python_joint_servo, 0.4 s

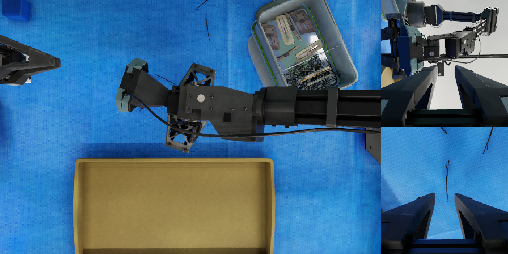R joints -5 29 1 0 59 14, 34 -12 36, -1 1 -100, 95 -32 -1, 17. L joints 53 -25 75 59 -67 -124, 96 189 228, 2 -100 0, 0 0 100, 18. Camera 3 0 699, 0 -2 -100, 0 -100 2
right.servo_j([-0.079, 0.501, 0.023, 0.008, 1.036, 0.249])
right.gripper.move(0.017)
left.servo_j([0.920, -0.444, 1.317, 1.029, -1.167, -2.157])
left.gripper.move(0.018)

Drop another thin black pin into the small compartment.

right.servo_j([-0.087, 0.543, 0.015, 0.008, 1.007, 0.250])
right.gripper.move(0.018)
